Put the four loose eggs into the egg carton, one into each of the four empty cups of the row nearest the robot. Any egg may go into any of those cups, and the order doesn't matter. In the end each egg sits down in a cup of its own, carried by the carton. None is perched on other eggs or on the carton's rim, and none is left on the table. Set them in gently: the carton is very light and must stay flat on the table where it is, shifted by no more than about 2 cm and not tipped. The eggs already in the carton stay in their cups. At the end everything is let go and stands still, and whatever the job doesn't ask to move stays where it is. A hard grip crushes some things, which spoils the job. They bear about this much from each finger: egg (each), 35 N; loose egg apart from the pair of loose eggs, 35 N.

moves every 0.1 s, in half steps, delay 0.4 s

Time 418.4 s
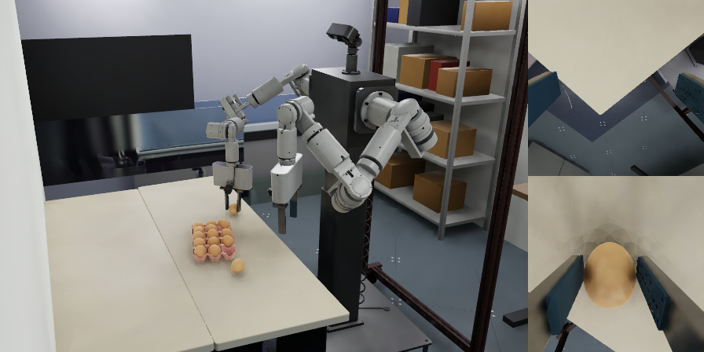C520 R470712732499600500407499537042e474636800 L517660590503600505535495594095e561625570

R497462478479504510500
R493454459474504514500
R491450443469504516500
R492448433467504516500
R492446427467504516500
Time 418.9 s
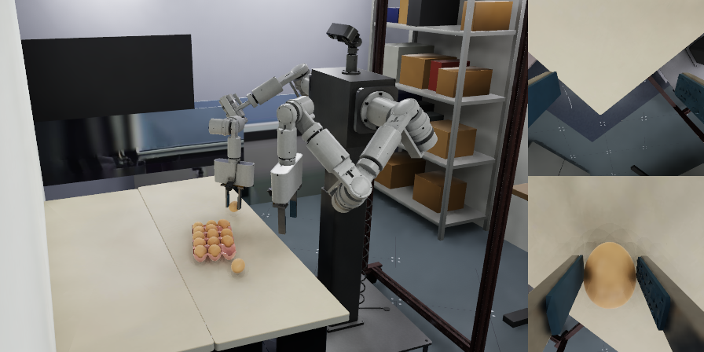C520 R470707730496600493407499537042e473636803 L517660590503600505535495594095e561625570

R491448424466504517500
R491450424464504517500
R494456434465504515500
R493460442467506516500
R496480469482504508500e502504505
